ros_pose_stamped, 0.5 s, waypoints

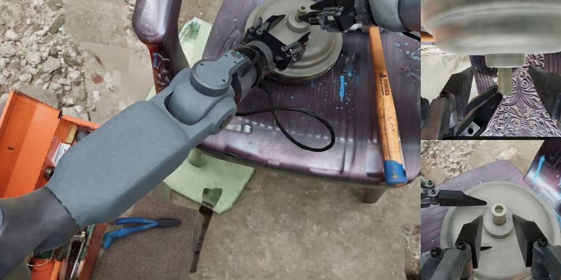R 726 -112 87, 36 60 -72, 70 -68 -21, 33. L 712 -88 62, 66 -55 -51, 63 78 -2, 57. Camera 301 18 859, 24 6 -97, 0 -100 -6
right_pose: {position: {x: 0.7259, y: -0.1122, z: 0.0875}, orientation: {x: -0.868, y: -0.327, z: -0.294, w: 0.233}}
right_gripper: {position: 0.0330}
left_pose: {position: {x: 0.7119, y: -0.0883, z: 0.0615}, orientation: {x: 0.286, y: 0.821, z: -0.173, w: 0.462}}
left_gripper: {position: 0.0567}

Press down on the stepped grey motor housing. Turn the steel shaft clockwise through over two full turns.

right_pose: {position: {x: 0.7320, y: -0.1050, z: 0.0746}, orientation: {x: -0.865, y: -0.336, z: -0.292, w: 0.233}}
right_gripper: {position: 0.0321}
left_pose: {position: {x: 0.7274, y: -0.0951, z: 0.0504}, orientation: {x: 0.284, y: 0.821, z: -0.171, w: 0.465}}
left_gripper: {position: 0.0561}
